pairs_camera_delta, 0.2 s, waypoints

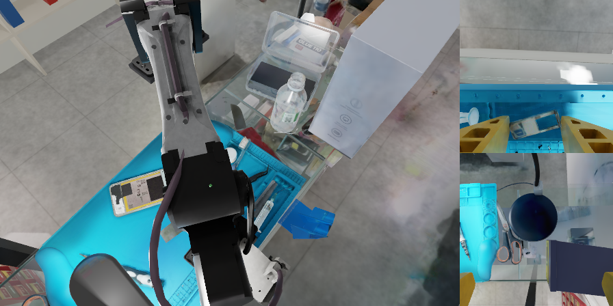R -376 199 170, 37 69 62, -66 67 -35, 94. L 1 181 506, 16 56 81, -62 70 -36, 38. Camera 560, 1 -45 -89

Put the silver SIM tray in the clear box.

R: position x=+0 y=+0 z=+0 rotation rx=+0.0 ry=+0.0 rz=+0.0 grip=+1 | L: position x=+2 y=-35 z=-49 rotation rx=-3.3 ry=+3.6 rz=+7.1 grip=-3
